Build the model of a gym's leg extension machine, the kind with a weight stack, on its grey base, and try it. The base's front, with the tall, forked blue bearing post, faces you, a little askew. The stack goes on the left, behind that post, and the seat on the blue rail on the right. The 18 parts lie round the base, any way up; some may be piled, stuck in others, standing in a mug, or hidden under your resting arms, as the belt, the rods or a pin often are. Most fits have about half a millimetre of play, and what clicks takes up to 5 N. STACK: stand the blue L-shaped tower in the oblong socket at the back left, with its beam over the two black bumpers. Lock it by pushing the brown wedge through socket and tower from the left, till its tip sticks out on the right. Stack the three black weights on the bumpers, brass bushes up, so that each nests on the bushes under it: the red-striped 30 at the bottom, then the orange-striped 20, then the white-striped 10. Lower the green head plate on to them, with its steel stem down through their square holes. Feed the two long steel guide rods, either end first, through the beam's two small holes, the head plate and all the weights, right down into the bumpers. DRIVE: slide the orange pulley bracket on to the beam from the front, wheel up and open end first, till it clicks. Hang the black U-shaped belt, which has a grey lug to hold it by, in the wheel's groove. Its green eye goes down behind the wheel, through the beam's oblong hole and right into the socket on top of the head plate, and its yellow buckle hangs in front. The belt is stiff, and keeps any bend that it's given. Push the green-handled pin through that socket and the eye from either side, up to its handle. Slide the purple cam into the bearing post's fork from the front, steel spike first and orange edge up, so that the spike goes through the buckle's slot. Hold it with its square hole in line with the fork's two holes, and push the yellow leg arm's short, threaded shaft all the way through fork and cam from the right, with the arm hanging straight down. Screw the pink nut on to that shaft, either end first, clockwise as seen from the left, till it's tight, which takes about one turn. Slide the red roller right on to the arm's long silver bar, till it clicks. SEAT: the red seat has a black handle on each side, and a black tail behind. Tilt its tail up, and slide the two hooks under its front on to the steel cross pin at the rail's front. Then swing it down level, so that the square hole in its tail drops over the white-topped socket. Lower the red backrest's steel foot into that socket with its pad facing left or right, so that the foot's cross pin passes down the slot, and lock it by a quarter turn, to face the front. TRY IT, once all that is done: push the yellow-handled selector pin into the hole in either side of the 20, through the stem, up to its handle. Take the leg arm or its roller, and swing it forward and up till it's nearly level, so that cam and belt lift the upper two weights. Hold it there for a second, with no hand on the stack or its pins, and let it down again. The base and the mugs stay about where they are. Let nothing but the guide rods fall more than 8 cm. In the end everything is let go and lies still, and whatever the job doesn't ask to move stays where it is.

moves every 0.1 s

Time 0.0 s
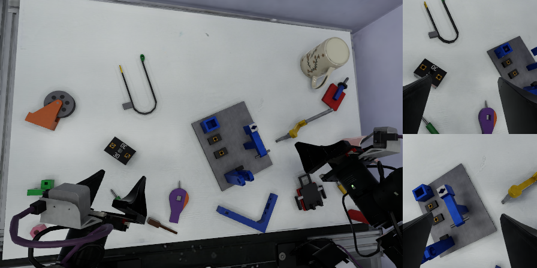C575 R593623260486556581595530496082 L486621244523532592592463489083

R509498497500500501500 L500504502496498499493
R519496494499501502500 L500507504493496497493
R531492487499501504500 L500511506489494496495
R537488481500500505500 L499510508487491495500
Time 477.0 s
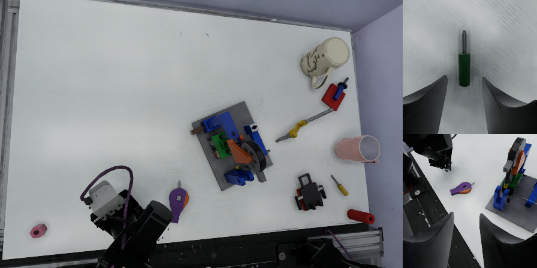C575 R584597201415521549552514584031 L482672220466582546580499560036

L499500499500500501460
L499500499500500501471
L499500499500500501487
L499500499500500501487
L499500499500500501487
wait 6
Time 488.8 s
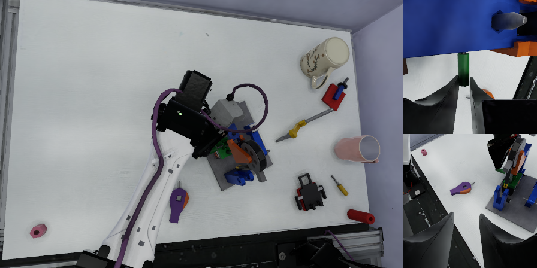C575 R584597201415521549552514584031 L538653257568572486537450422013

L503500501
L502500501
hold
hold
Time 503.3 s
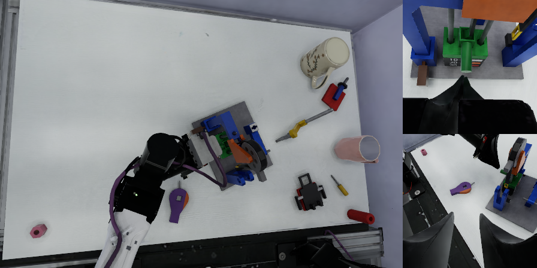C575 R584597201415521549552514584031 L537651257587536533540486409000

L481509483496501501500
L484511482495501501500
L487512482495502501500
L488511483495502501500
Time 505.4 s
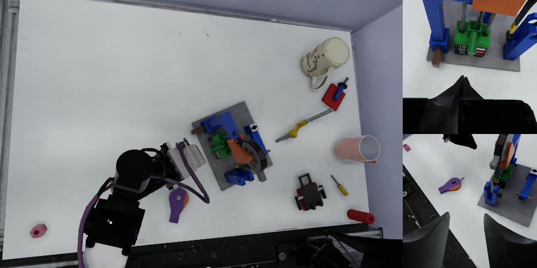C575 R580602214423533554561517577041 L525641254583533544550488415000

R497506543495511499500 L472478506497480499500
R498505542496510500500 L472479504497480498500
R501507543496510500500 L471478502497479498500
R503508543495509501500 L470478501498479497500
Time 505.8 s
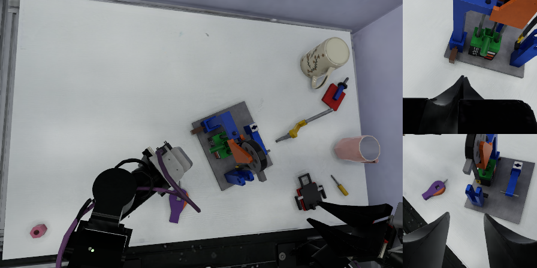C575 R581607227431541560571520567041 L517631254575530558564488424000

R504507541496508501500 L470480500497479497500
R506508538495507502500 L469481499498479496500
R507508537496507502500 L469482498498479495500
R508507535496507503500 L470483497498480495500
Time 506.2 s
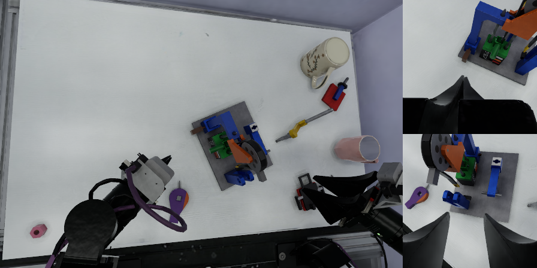C575 R584614240440548564579524556041 L509623252565526571575488435000

R510507535497506504500 L471484496498480495500
R512507534497506504500 L472485495498481495500
R513508533497506504500 L473487495498482494500
R515508531497506504500 L477491497498484495500
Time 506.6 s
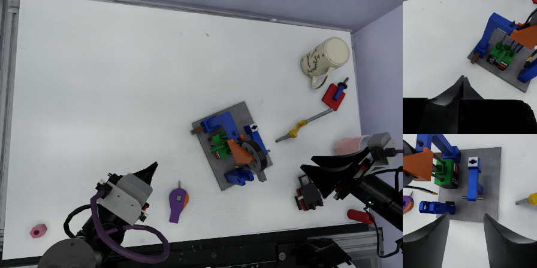C575 R590622251447554565584529545041 L501616249555520581583486447000

R516509531498506504500 L481495499497486495500
R518509530498506505500 L485499500497489496500
R519509529498506505500 L489502502496491497500
R520511528497506505500 L492503504497493498500
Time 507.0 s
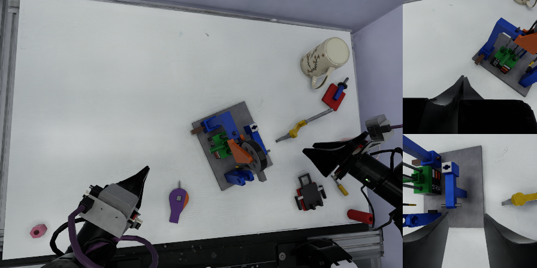C575 R597628259452558566588532536041 L498614247550519585587484453000

R520511526497505505500 L495503505497495498500
R522512525497505505500 L496503505498496499500
R524511524498506506500 L497502505498496499500
R524508524499505506500 L497502505498496499500
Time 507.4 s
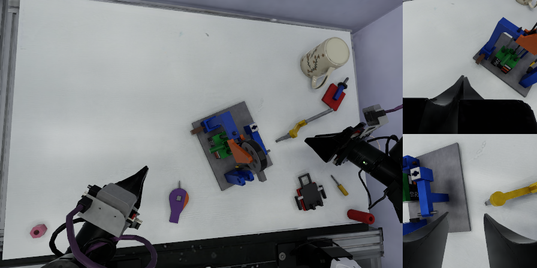C575 R607638267457563565590538523041 L497614247548520585587483455000

R525509523500505506500 L498502505499497499500
R525510521500505506500 L499500503
R525510520500505505500 L500499502
R527512518500506506500 L501499501
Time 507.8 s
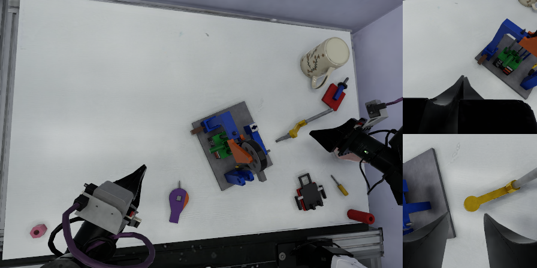C575 R617646272461566565590542512041 L497615248546520586589482457000

R527513516499506506500 L501498501
R526511515500505506500 L501498500
R517504512501503505500 L501498500
R512500510502501505500 L501498500
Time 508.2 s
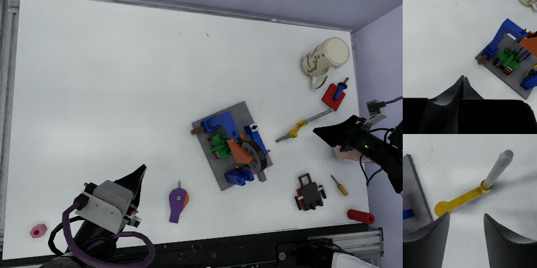C575 R626654275464568564589545502041 L497615248546520586589482457000

R509497510503501504500 L501498501
R510497509503501504500 L501498501
R510498509503501504500
R507497508503500504500
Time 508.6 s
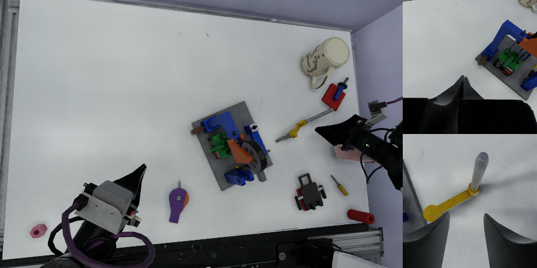C575 R630657276465568565588547499041 L497614248546520587589482457000

R504494507503500503500
R503493507503499503500
R503493506503500503500
R504495506502500503500
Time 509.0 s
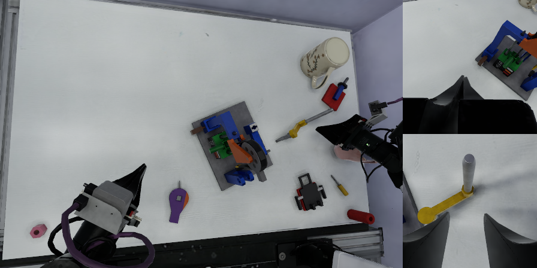C575 R632658276465568565588548497041 L497614248546519587589482457000

R505496506502500503500
R502494506502499503500
R500492506503499503500
R498489506504498502500
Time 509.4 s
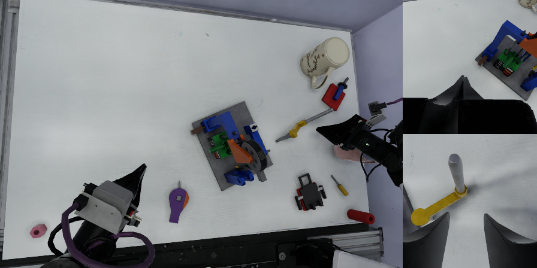C575 R633660276466568564587548495041 L497614248546520587589482457000

R497488506504498502500
R497488505504498502500
R497489505503498502500
R498489505503498502500
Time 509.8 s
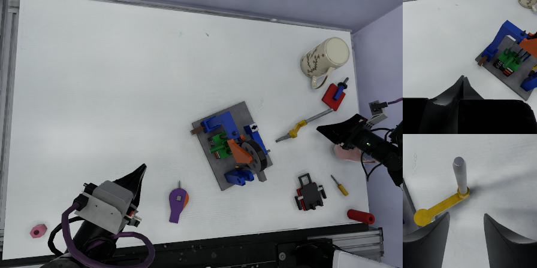C575 R633659277464567565587549497041 L497614248546520587589482457000

R498492504
R499496501
R499500498
R500501498
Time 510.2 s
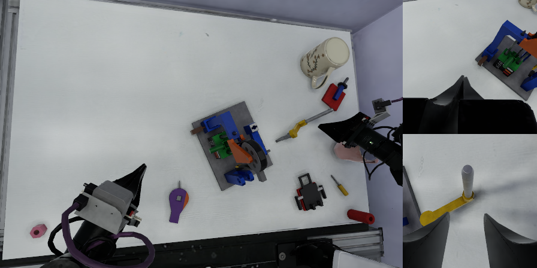C575 R632657278463565566586550499041 L497614248546520587589482457000

R500501498
R500501498
R500501498
R500501498
R500501498
R500501498
R500501498
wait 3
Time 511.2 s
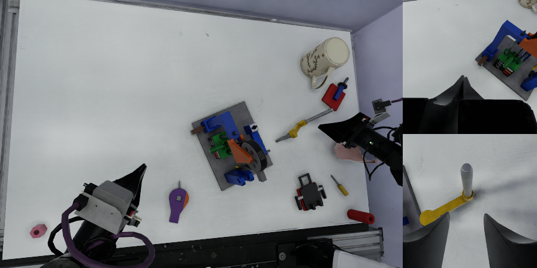C575 R632657278463565566586551499041 L497614248546519587589482457000

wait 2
R496505505
R492510510499499499500
R490514514
R490517517
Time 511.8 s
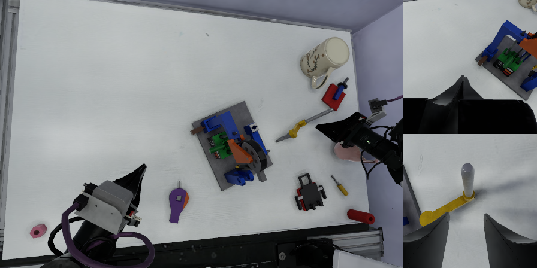C575 R631659278462567564586551498041 L497614248546519587589482457000

R493514518
R497509518503501497500
R499506518504501497500
R499506518504501497500
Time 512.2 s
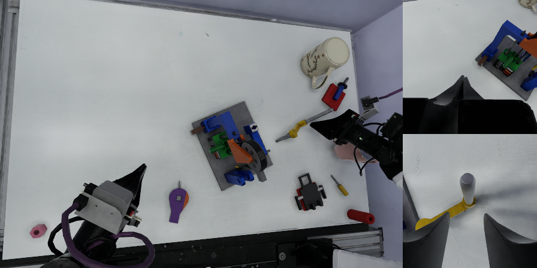C575 R629662280462567564586551498041 L497614248546519587589482457000

R498508516503500498500
R497509515
R497508515
R498505515502500498500
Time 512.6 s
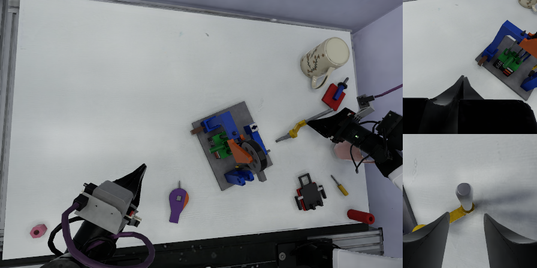C575 R628664282461567563586551498041 L497614248546519587589482457000

R499503514502500498500
R500501512503501498500
R500501510503501498500
R499502509502500498500
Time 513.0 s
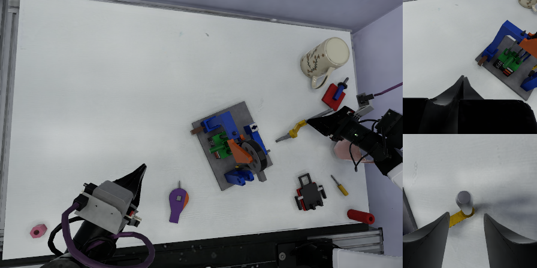C575 R628664283462567564586551498041 L497614248546519587589482457000

R499503508
R499503507
R500502505
R501499504
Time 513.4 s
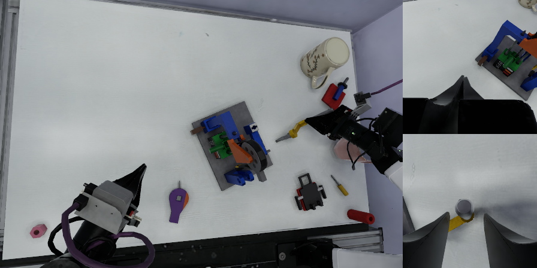C575 R628666284462567564586550498041 L497614248546519587589482457000

R501497503
R501498502
hold
hold
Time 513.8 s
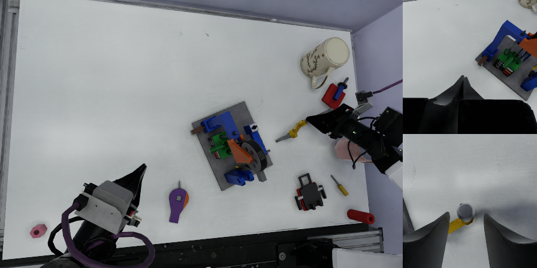C575 R628665285463566565587550499041 L497614248546519587589482457000

hold
hold
R499501499500500500460
R500500499500500500460
R499501499500500500471
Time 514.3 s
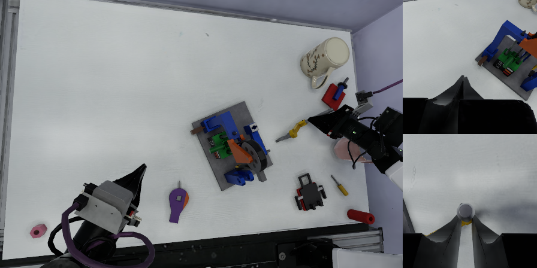C575 R628665285463566565587550499012 L497614248546519587589482457000

R499501499500500500488
R499501499500500500488
R500500499500500500488
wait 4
R499492499 L507508498495500499540
R499483499 L514517495491500497540
R498475497499500502490 L522528491485499496540
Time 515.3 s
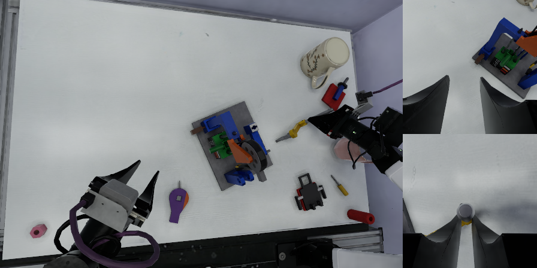C575 R628665285463567565587550499012 L500616247548522585587480455040

R497467495499501503490 L524536488481498496516
R496463496500501504490 L519538489481496497512
R492462491500502508490 L515542486480493498505
R487464487498502513490 L514546484479492499500
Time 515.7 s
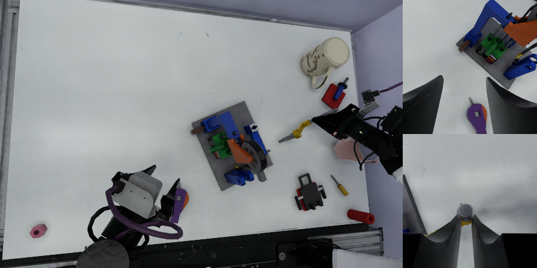C575 R627659284463567564586551496012 L509623244551533580586471457053

R484468482497502516490 L514549481478492500500
R479471480496502519490 L512551478478491502500
R475475479495501520490 L509553476478490504500
R473479477494501521490 L509554473479490506500
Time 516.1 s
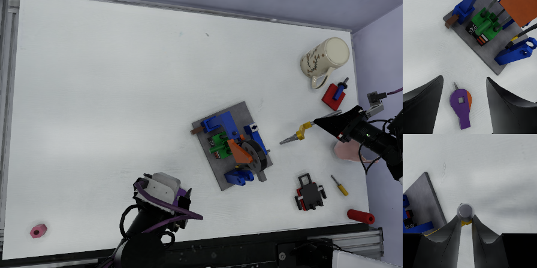C575 R623653281456563564579561493012 L516633237549546573586465464053

R471484475493500522490 L505554471481489508500
R471486474492500523490 L502553470483489510500
R470484475492500523490 L498552469484488511500
R470484476492500522490 L494550468487488513500
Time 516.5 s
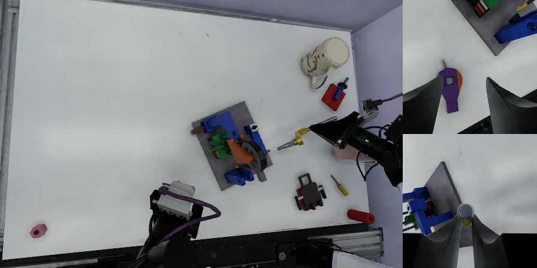C575 R617651275448560561567573486012 L522645228544560567590466471053

R469484477493499522490 L490549467490487514500
R469484477493499522490 L487549466492487516500
R468485478493498522490 L481545466498487518500
R468485478493498522490 L476543467503487519500
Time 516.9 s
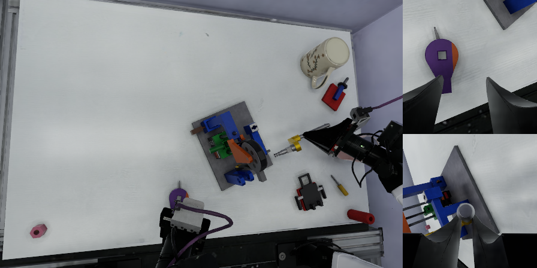C575 R610651270439556556554581478012 L525655215535569563594475475053

R470485480494498521490 L473537471506488518500
R467487477492497522490 L469529478512489517500
R465488475491497524490 L468522484518490516500
R462489471489496525490 L469516491519492513500
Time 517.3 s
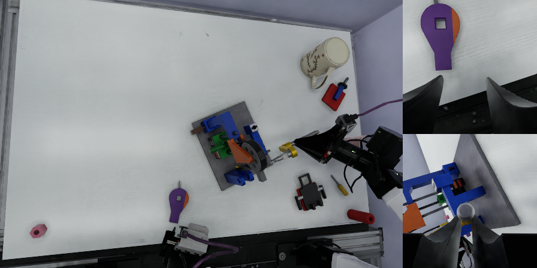C575 R601651264430550551540586470012 L524663204527569568596489473053

R461489468488495526490 L471511498518493510500
R465486469487495526490 L472506508514492507500
R469485471488495524490 L475503512511492505500
R476484476491495520490 L478504511509494506500
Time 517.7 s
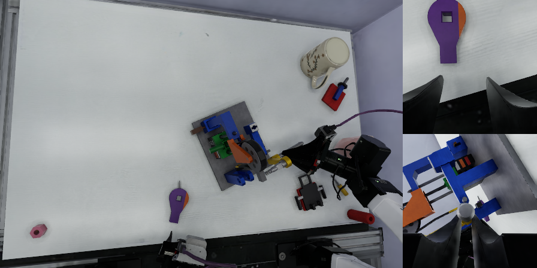C575 R592652255421543543524587458012 L522663202523563574597493476053

R480484478492495517490 L479506509507495506500
R484484480494495515490 L480506508506496507500
R486486481494495514490 L480507508506497507500
R488488482494495512490 L483506506505498507500
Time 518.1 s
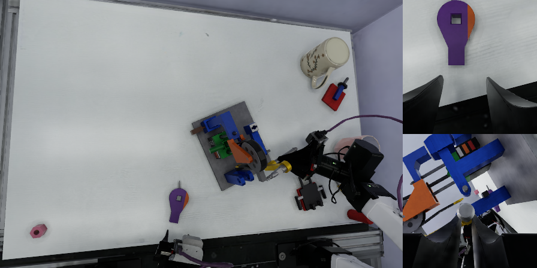C575 R588651251416538539517586452012 L519664203519561577598497478053

R489488483495495511490 L489503504504499504500
R491489486497496509490 L495500502
R492490485497496509490 L498499501
R492490484496495509490
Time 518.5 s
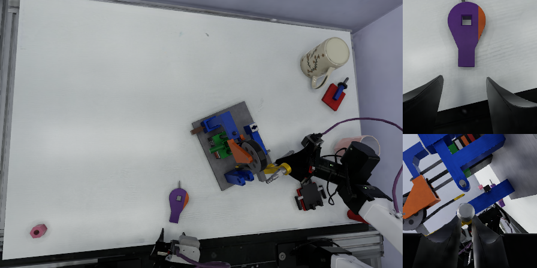C575 R586651249414536537513585449012 L516665204517559579598501479053

R492489484496495509490
R493490485497495508490
R494490487498496507490
R496490489499496506490
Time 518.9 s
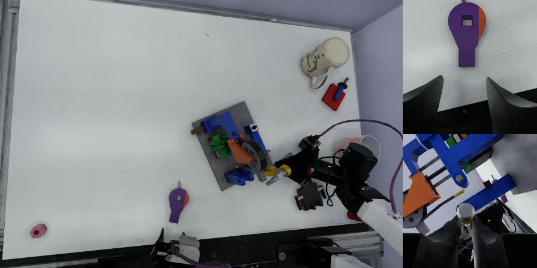C575 R585651248413534535511584446012 L516665204517559579598500479053

R496490490499496506490
R497491490500496506490
R497491491500496505490
R497492492500497505490
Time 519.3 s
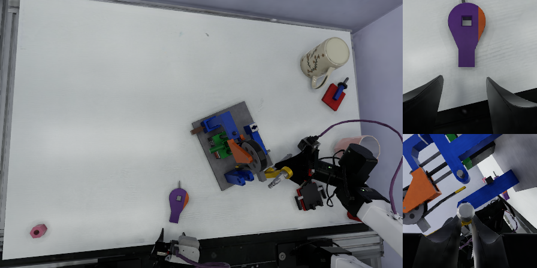C575 R585650247411532534510584447012 L516664204517559579598500479053

R498494494500498503490
R499497496
hold
hold
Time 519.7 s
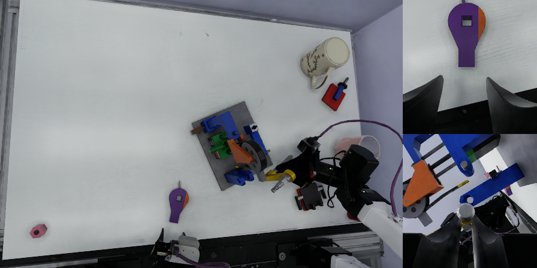C575 R584648245410529532509585447012 L516664204517559579598500479053

hold
R500502501
hold
R500502501
R500502500
R500502500
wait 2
R501502501 L502505505
R501502501 L504510511499499500500
L505513515
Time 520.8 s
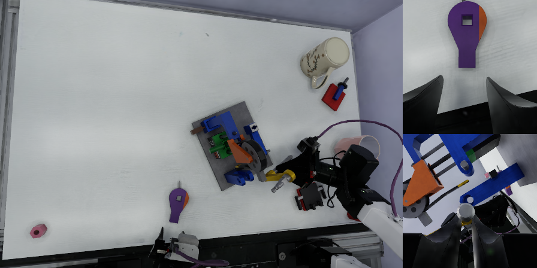C575 R584648245410529532509585447012 L516666206516560578598500479053

L507512516
L509509513
L510507510
L509506509
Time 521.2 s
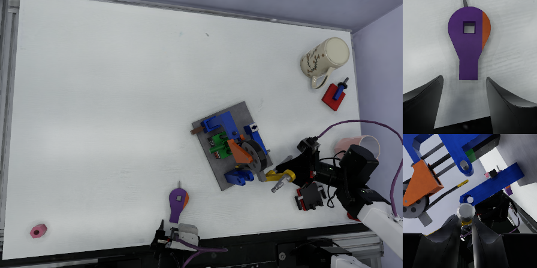C575 R584648245410529532509584447012 L517670209516560578598501480053

L508506509
L506505508
L506504509
L506504509
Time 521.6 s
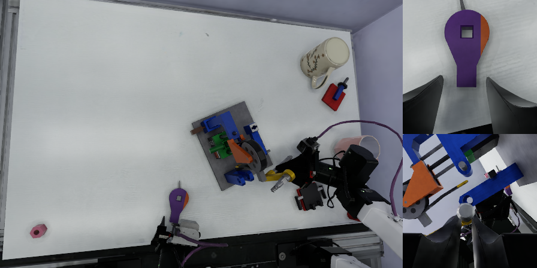C575 R584648245410530532509584446012 L518671211516560578598500479053

L505504508
L505503505
L504501503
L504500503
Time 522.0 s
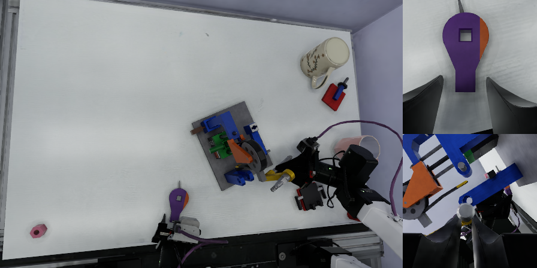C575 R584649245410530532509584446012 L518672212517560578598500479053

L503500503
L502500503
L501500502
hold
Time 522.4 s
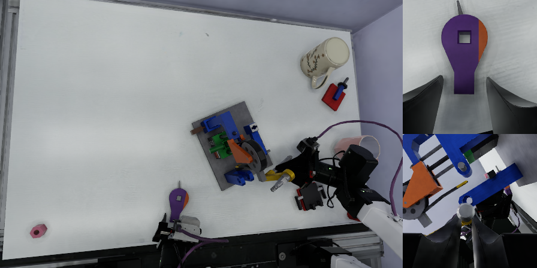C575 R584649245410530532509584446012 L519672212517560578598500479053

hold
hold
hold
L500500501500500500460
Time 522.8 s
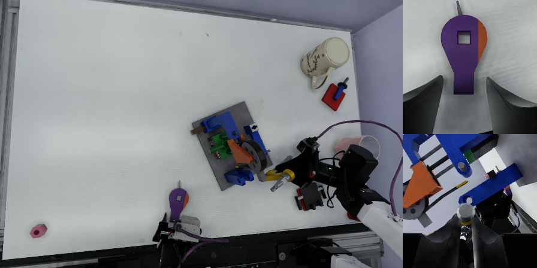C575 R584649245410530532509584446012 L519672213517560578598500479048

L500500500500500500460
L500500500500500500460
L500500500500500500477
L500500500500500500477
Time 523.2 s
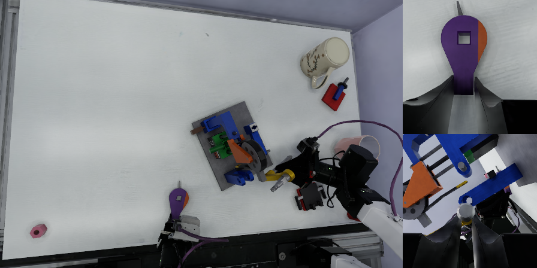C575 R584649245410530532509584446012 L519672213517560578598499479024

L500500500500500500477
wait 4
L500491500
L500481500
L504471500501500498490
L510461501502499495490
L525458503504497487490
